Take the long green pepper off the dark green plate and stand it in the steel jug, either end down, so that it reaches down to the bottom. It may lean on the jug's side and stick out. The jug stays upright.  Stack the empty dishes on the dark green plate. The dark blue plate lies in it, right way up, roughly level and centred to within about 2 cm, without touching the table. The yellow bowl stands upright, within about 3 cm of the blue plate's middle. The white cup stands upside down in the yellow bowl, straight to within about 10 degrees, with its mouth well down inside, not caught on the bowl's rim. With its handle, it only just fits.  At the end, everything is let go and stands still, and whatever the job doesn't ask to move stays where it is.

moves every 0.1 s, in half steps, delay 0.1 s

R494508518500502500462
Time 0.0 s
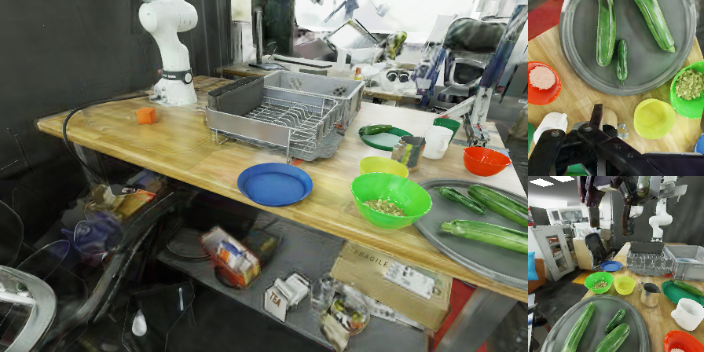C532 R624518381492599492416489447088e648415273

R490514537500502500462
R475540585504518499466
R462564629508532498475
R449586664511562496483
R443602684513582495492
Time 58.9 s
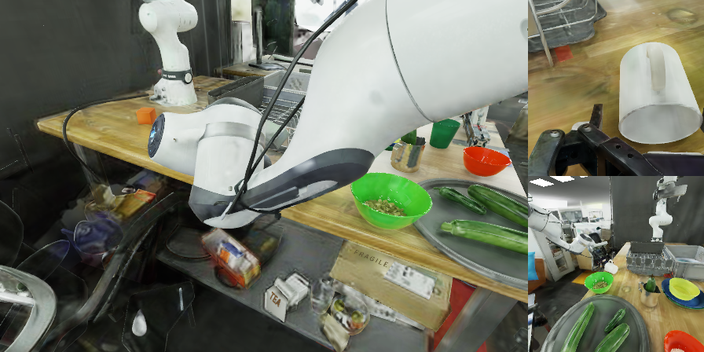C532 R522591391568554549559499419089e566502297

hold
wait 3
R502480498
R505462495
R508446498491498514500
R511436502482496530500
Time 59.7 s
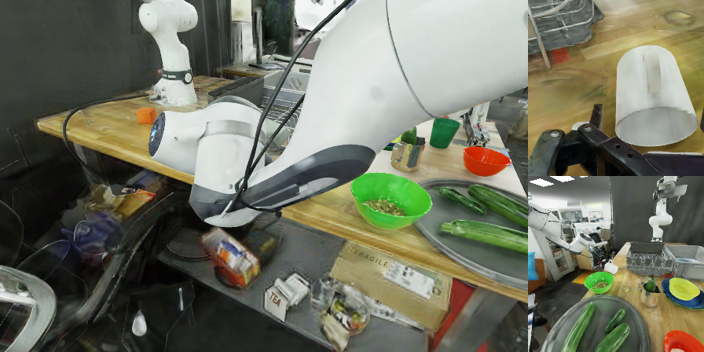C532 R522589391568554549558499419089e566499296

R515442503469494548500
R524450497457496558500
R530464487450494564500
R531474483449494566500
R529482483451492568500
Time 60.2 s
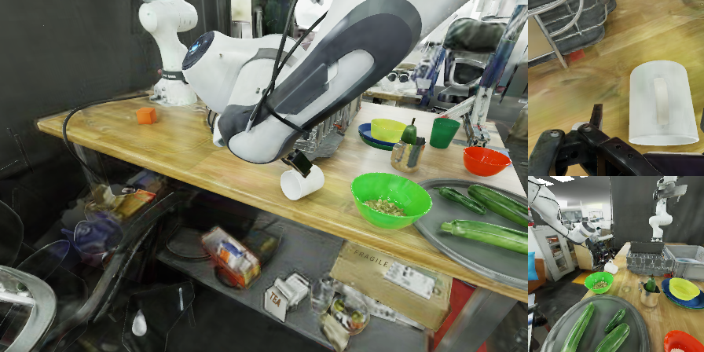C532 R522582394547579539560503420089e570473298

R526484486454490569500
R523488491456490571500
R522490497458490570500
R522492506462490570500
R521494512464490569500
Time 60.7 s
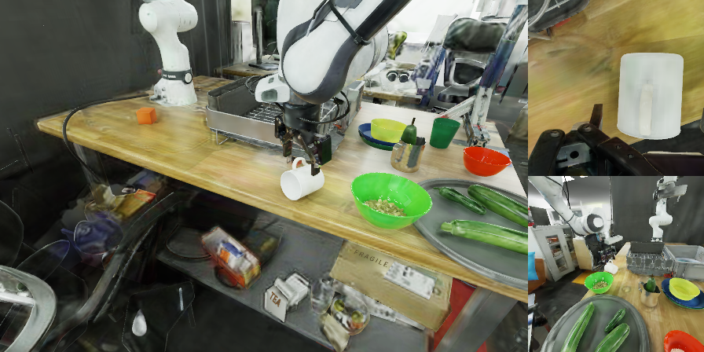C532 R525582392506599511560505420089e588453310

R522506518469492564500
R523516524474492559500
R522540528486494540500
R519560531497496523500
R508568527502498510500
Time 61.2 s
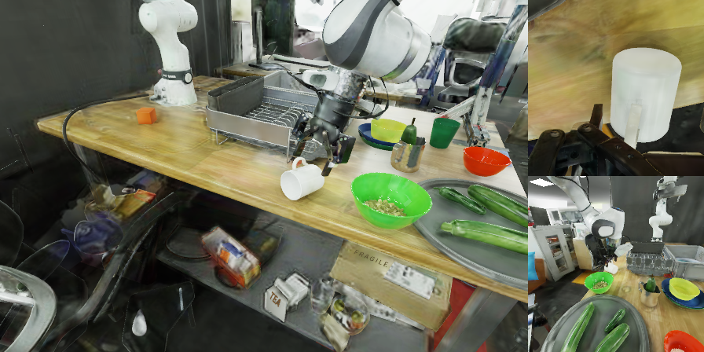C532 R530584393472595490560509420089e605451325

R498568521505498505500
R492552522505498505500
R494536530505498505500
R497522535505500505500
R498512539505500505500
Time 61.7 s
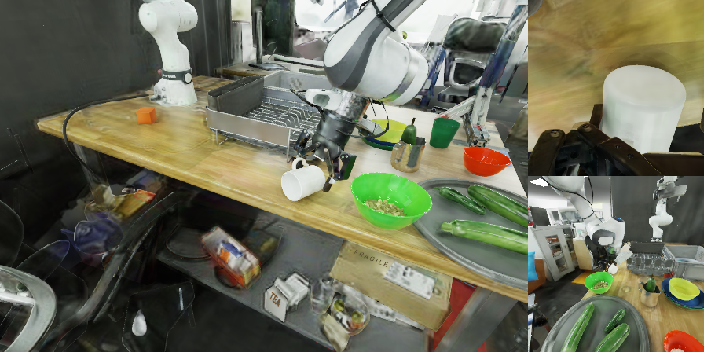C532 R530593391470595488561509421089e606455329

R498510539505500505500
R500508537505500505500
R500510537505500505500
R500512531
R500510520502500502460
